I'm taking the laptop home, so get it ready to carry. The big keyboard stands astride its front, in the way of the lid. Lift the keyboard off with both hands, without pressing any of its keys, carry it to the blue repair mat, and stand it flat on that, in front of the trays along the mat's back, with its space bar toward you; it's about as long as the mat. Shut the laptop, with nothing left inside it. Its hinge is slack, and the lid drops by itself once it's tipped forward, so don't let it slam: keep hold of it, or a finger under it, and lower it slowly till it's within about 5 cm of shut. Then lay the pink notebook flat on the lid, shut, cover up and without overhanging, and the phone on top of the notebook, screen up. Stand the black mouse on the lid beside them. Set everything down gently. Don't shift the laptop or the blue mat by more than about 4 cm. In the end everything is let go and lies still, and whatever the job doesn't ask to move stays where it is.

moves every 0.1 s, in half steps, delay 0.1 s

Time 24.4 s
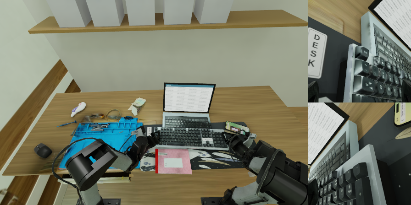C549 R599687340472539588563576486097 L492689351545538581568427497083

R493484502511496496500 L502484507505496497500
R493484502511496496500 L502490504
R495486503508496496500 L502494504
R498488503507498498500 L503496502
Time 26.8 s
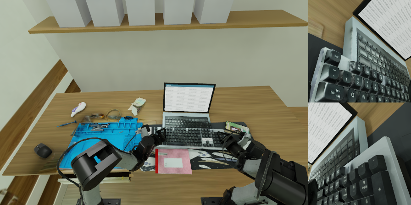C549 R592686341475536590566575488098 L499685352543533584567426495098

R445448502508470512500 L564402487514522473500
R446438501507472513500 L564388484513522474500
R446434498506472515500 L562376483512524472500
R446422498503474515500 L562360483512524472500
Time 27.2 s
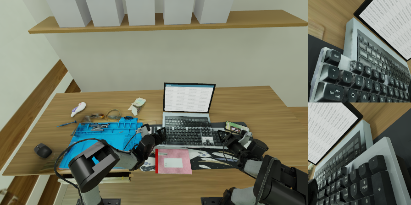C549 R592680341474535590566574490098 L499682352542535584568427497098

R447418499503474515500 L562356480512524472500
R444414499504476514500 L556362478514526473500
R443418501504478514500 L550370476513528474500
R433440495502480514500 L537388473511528476500
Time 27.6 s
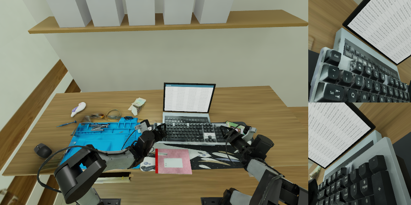C549 R592669341475533591567574492098 L499672352542534584567426496098

R427456493499480514500 L530396472511530476500
R418458497504482511500 L518402474515532474500
R412454502511484509500 L511408473520534472500
R405458501514484508500 L502424468517534475500
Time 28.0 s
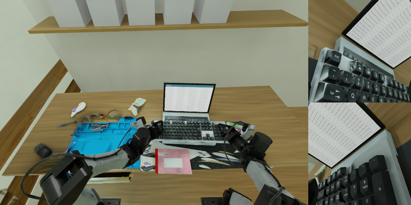C549 R585665342474533591567574492098 L492666353541533585567426496098

R403464500514484508500 L500434467516534477500
R405460501514484508500 L502436466517534478500
R406452502517486508500 L500440464516536480500
R408446504518486509500 L500442464515536481500
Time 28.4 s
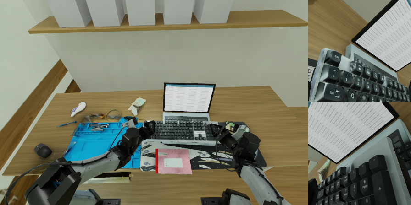C549 R574666341474534590567574492098 L481666352540533585567426497098

R408442504520486511500 L502444466515538481500
R410440508520488511500 L503448464514538483500
R409438509521488512500 L503452464515538484500
R407434511523488513500 L504454462514540486500
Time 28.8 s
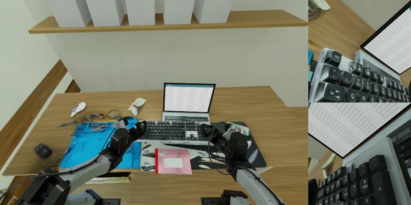C549 R563666342473534590566574492098 L470665351539533586567425498098

R406428512524488514500 L506456464514540486500
R405422514526488515500 L506458464513542487500
R405418514528488517500 L506462464513542487500
R402410514528488520500 L506462464513542487500
